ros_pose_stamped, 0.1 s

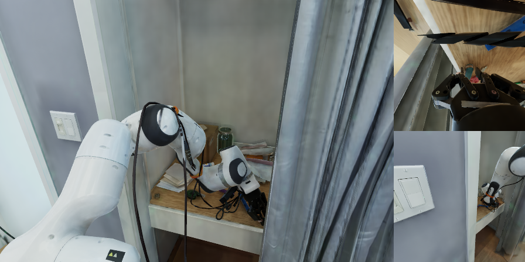R 647 -164 17, 1 -55 -84, 100 2 0, 40. Camera -82 -344 761, 74 52 -42, 57 -82 -2
pose: {position: {x: 0.6470, y: -0.1642, z: 0.0166}, orientation: {x: 0.671, y: 0.685, z: -0.199, w: 0.203}}
gripper: {position: 0.0404}

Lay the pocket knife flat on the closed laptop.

pose: {position: {x: 0.6470, y: -0.1641, z: 0.0165}, orientation: {x: 0.671, y: 0.685, z: -0.199, w: 0.203}}
gripper: {position: 0.0361}
